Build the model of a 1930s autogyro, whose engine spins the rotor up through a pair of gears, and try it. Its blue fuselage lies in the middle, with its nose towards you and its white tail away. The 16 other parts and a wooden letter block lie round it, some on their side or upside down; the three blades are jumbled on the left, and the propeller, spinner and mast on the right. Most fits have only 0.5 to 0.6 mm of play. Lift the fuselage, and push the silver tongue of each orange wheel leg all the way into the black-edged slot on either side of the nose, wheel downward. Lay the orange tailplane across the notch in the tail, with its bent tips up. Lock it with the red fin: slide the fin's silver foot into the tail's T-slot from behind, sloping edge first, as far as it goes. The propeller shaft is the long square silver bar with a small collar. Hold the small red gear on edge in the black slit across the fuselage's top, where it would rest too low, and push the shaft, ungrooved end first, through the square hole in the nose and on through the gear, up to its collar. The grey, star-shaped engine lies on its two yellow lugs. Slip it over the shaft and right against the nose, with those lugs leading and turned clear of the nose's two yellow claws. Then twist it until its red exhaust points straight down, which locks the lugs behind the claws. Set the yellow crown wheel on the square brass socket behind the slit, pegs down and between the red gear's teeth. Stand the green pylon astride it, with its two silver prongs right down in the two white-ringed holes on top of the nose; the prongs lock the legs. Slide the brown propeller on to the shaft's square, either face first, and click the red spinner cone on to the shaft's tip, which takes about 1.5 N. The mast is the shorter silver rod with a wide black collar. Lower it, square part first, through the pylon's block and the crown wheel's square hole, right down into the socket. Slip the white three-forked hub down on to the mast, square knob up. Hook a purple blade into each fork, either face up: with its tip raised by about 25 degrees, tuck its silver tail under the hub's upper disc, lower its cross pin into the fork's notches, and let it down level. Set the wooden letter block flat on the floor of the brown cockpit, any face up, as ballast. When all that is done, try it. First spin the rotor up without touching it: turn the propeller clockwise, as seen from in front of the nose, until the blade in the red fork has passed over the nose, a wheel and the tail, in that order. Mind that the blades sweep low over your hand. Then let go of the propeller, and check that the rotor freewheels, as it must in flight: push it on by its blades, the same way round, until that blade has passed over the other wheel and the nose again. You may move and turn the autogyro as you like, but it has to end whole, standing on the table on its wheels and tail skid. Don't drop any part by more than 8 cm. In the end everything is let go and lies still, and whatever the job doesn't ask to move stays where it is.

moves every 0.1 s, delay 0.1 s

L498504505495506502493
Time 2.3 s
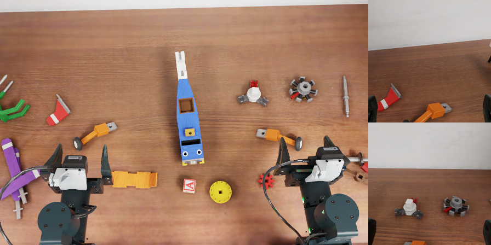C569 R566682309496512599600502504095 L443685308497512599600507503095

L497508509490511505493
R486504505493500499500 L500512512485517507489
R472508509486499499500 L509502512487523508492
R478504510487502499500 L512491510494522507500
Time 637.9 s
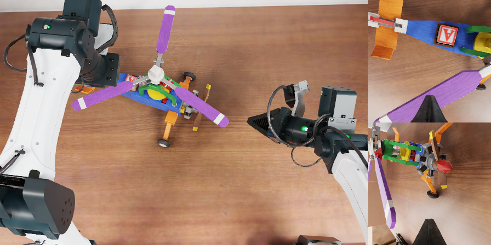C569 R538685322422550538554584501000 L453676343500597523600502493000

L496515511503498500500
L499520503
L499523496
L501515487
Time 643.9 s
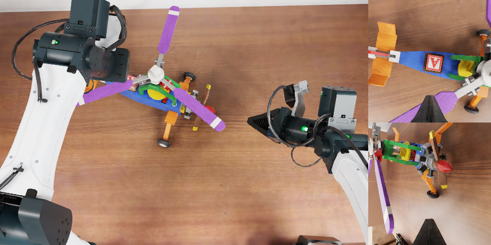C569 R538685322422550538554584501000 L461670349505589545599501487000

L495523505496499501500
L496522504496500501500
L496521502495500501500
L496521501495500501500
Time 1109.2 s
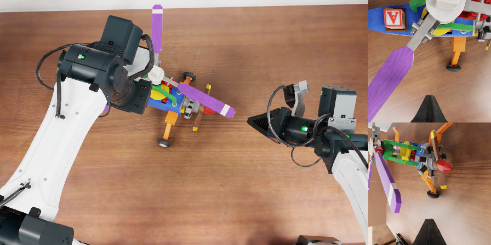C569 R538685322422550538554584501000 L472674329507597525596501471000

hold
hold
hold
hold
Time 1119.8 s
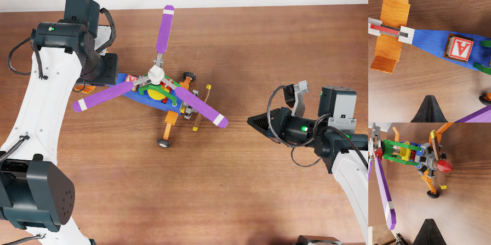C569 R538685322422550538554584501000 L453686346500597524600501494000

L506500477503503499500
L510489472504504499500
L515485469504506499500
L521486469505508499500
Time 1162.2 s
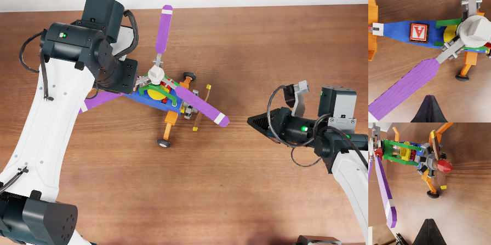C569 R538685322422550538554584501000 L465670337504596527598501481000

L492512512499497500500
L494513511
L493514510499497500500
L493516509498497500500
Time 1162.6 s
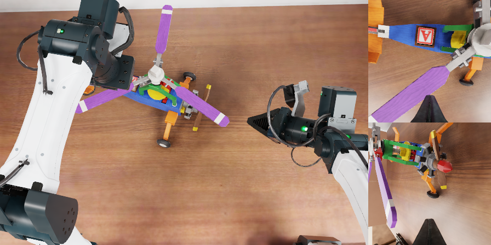C569 R538685322422550538554584501000 L464670340504596528598501483000

L493518508497497500500
L493520507497497500500
L494519505497498500500
L495518502496498500500
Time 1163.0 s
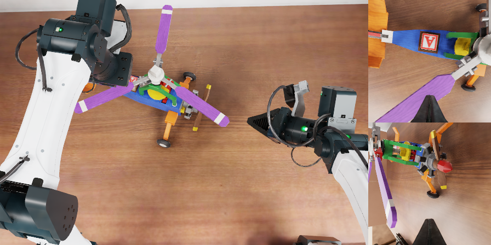C569 R538685322422550538554584501000 L462671342504595530599501484000

L496517501496498500500
L496517501496499500500
L496517501496499500500
L496517500495499500500
L498514500496499500500
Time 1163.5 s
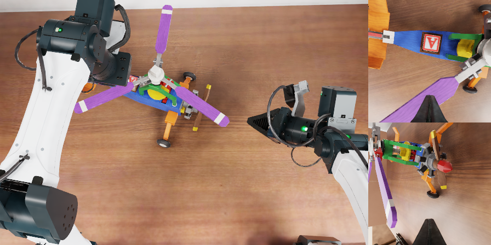C569 R538685322422550538554584501000 L462673342503596529599501485000

L500508500
L500503500
hold
hold
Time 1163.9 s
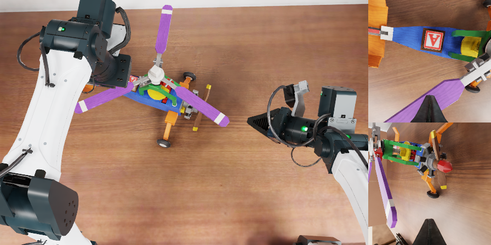C569 R538685322422550538554584501000 L461675342503596526599501485000

L498504511500499500500
L496507523500498500500
L496514522
L499515515
L501513501
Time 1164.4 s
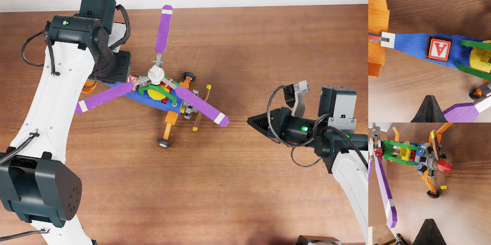C569 R538685322422550538554584501000 L460681348502597525599501487000

L502517490
L505506479501502500500
L508491472503503500500
L512482469505505499500
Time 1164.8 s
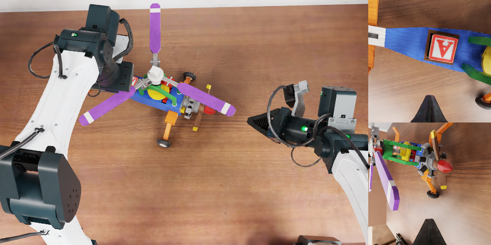C569 R538685322422550538554584501000 L459691343501598521599501487000

L519481470506507499500
L521485473504508499500
L521488476503508499500
L519490482503507499500
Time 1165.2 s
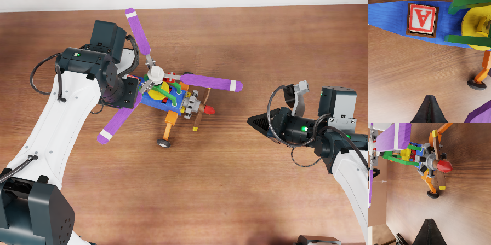C569 R538685322422550538554584501000 L465688334503597523598501480000

L518489485504506499500
L518488488504506499500
L517487489503506499500
L514478491503505499500
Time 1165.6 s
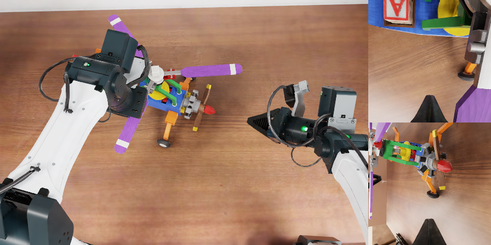C569 R538685322422550538554584501000 L470688331505597523597501474000

L511469492503504499500
L508457496504503499500
L508446503507502498500
L507457504508501498500
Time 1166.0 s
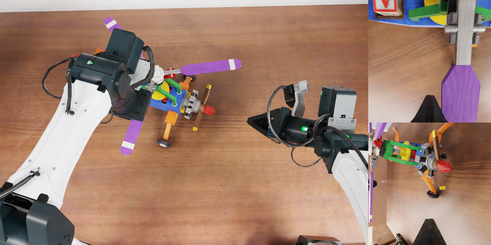C569 R538685322422550538554584501000 L471681328505598520596501472000

L506472503506501498500
L505483500504501499500
L505484500504501499500
L505484501504501499500
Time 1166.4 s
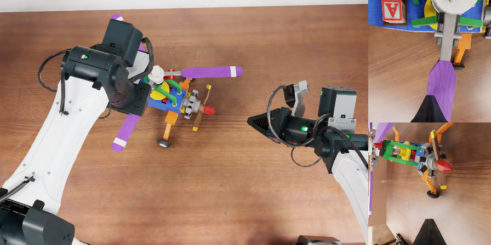C569 R538685322422550538554584501000 L471678328505597522596501472000

L505484501504501499500
L503487500504501499500
L501491499
L500494499
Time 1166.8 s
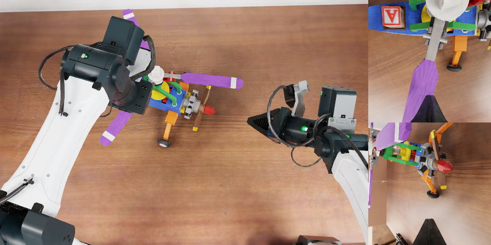C569 R538685322422550538554584501000 L472676329506597524596501471000

L500496500
L500498500
hold
hold
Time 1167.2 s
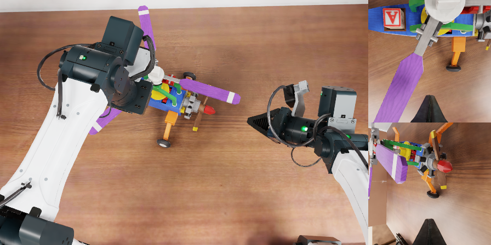C569 R538685322422550538554584501000 L473675329507597525596501471000

hold
hold
hold
hold
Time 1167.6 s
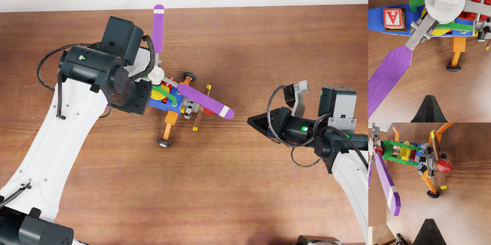C569 R538685322422550538554584501000 L473675329506596526596501471000

hold
hold
hold
hold
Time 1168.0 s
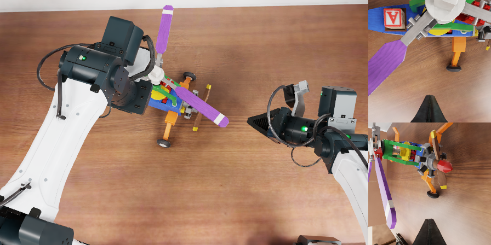C569 R538685322422550538554584501000 L472675329506596526596501471000

hold
hold
L492490509500497500500
L484480519500494500500
L480487527500492499500
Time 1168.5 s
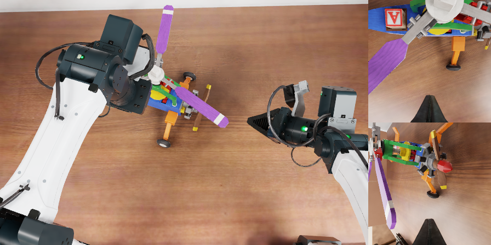C569 R538685322422550538554584501000 L472671329507596527596501471000

L478507529498492500500
L481521522495493501500
L486520517495495501500
L489518515496496500500
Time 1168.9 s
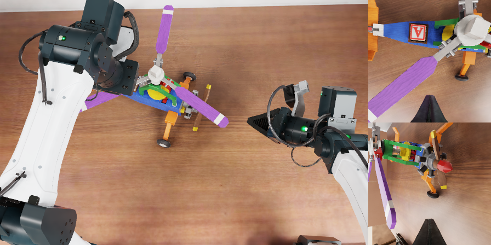C569 R538685322422550538554584501000 L466668336505596529598501479000

L490517514497496500500
L492518512497497500500
L493519511497497500500
L493520510497497500500
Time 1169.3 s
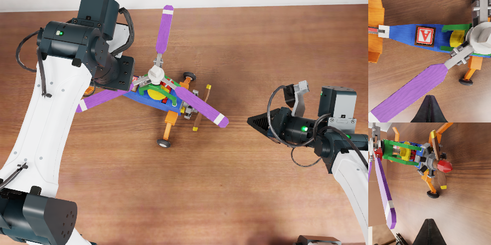C569 R538685322422550538554584501000 L464669339504596529598501482000

L492522510496497500500
L492524508495497500500
L493524506494498500500
L495523503494498500500
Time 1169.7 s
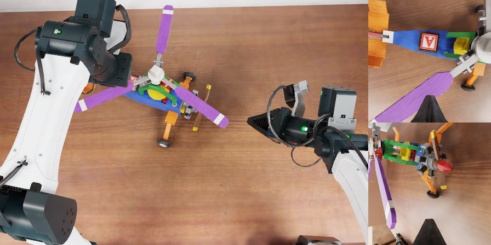C569 R538685322422550538554584501000 L463670341504595531599501484000

L496521502495499500500
L496521502495499500500
L496521501494499500500
L496521500494499500500
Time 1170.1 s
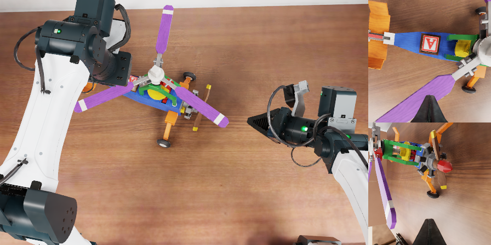C569 R538685322422550538554584501000 L462670342504595531599501484000

L497518500495499500500
L499512500497500500500
L500505500
hold
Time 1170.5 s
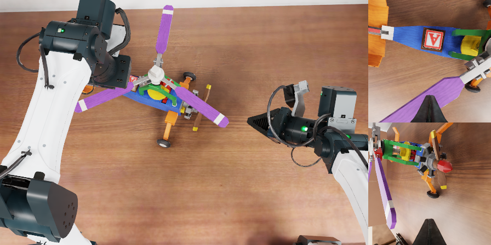C569 R538685322422550538554584501000 L461675342502596527599502485000

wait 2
L489490505500497500500
L477480509500493500500
L475493512501492500500
L480509513503494500500
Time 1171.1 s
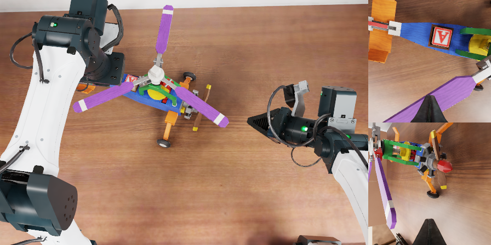C569 R538685322422550538554584501000 L455674344501597525600501492000

L491523507502497500500
L496529498
L500522491
L502514486
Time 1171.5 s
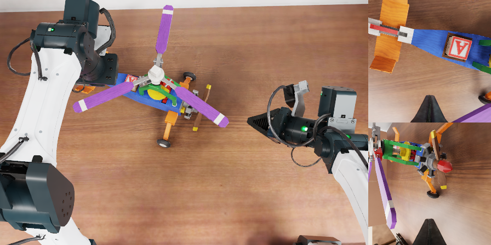C569 R538685322422550538554584501000 L453686346500597524600501494000

L505501477502502500500
L509489471504504500500
L514483469505505500500
L520484468505507500500
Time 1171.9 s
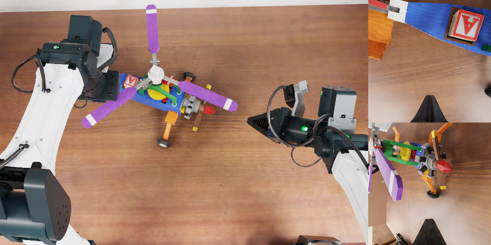C569 R538685322422550538554584501000 L453689337501597523600501492000

L524487469504509500500
L525489471504510500500
L523489478504509500500
L519489483504507500500
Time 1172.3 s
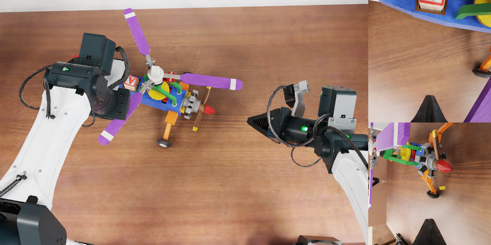C569 R538685322422550538554584501000 L461688327503597523598501483000

L517490487503506500500
L516491488503506500500
L516490489503507500500
L516490489504507499500
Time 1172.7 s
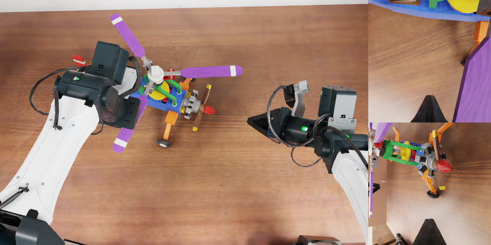C569 R538685322422550538554584501000 L466688324505597523597501476000

L514480490504506499500
L513471491503505499500
L509459495503503499500
L508448503506502499500
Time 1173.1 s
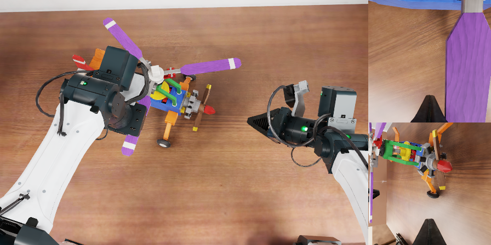C569 R538685322422550538554584501000 L469685320505598520596501472000

L506459505507501498500
L505475504506501499500
L504487501503501500500
L504487500503501500500
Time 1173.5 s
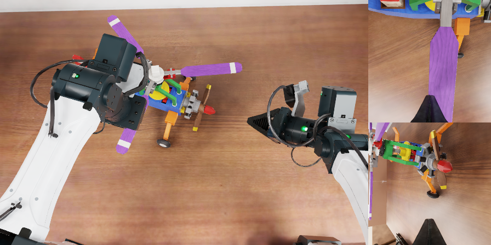C569 R538685322422550538554584501000 L469678321506597523596501471000

L504487501503501500500
L503487501504501499500
L502490502503500499500
L501493500
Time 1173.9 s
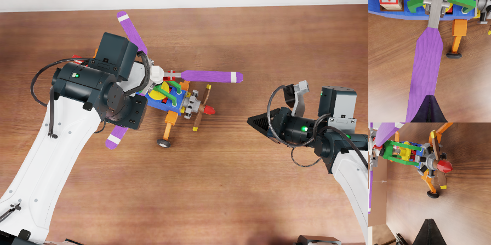C569 R538685322422550538554584501000 L470676321506597524596501471000

L501494500
L500496499
L499497499
L499497499
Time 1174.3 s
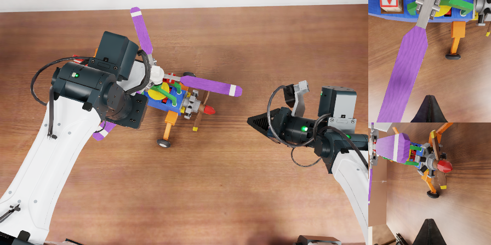C569 R538685322422550538554584501000 L471675321507597525596501471000

L500498500
hold
hold
hold
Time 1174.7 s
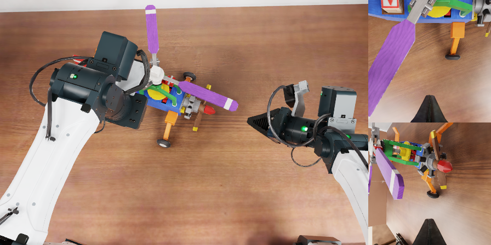C569 R538685322422550538554584501000 L471674321507596526596501471000

hold
hold
hold
hold
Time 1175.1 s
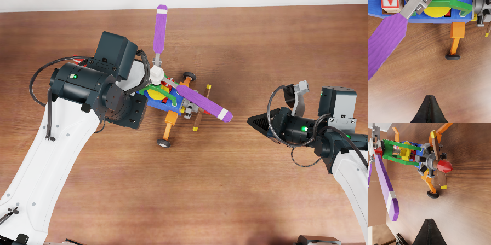C569 R538685322422550538554584501000 L471674321507596526596501471000

hold
hold
hold
hold
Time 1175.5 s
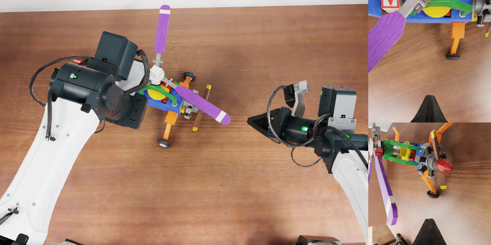C569 R538685322422550538554584501000 L471674321507596526596501471000

L491493510500497500500
L483486520500494500500
L477483530500492500500
L483495522498494501500
L482506524498494501500
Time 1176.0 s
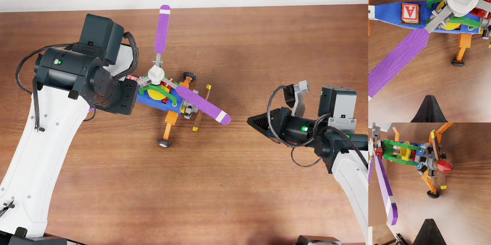C569 R538685322422550538554584501000 L465667328505596528598501479000

L480511525498494501500
L477513528497493501500
L480513525498494501500
L485515520498496501500
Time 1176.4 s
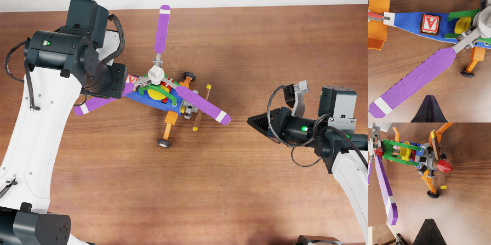C569 R538685322422550538554584501000 L460668334503596528599501486000

L487515516498497501500
L490515515499497500500
L491515513
L492514511499498500500
